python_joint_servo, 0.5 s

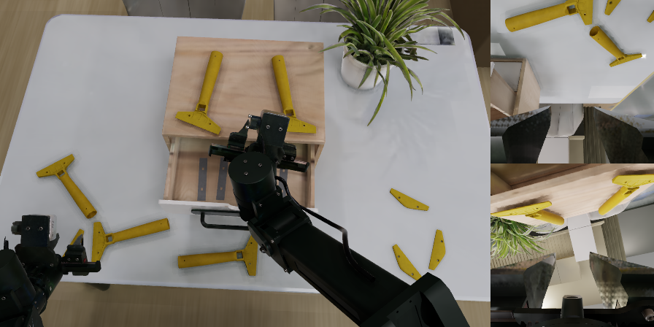R joints 34 114 68 25 35 24, 504 -34 311, 94 -2 -34, 11 97 23, 43. L joints 19 73 21 10 15 12, 311 318 231, 73 -1 -68, 1 100 0, 44. Camera 154 -14 969, 39 1 -92, 1 -100 -1
right.servo_j([0.593, 1.985, 1.181, 0.439, 0.604, 0.423])
right.gripper.move(0.043)
left.servo_j([0.333, 1.271, 0.368, 0.178, 0.260, 0.215])
left.gripper.move(0.044)

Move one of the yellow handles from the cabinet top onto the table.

right.servo_j([0.603, 2.451, 1.992, -0.057, 0.585, 0.596])
right.gripper.move(0.042)
left.servo_j([0.334, 1.267, 0.368, 0.190, 0.256, 0.210])
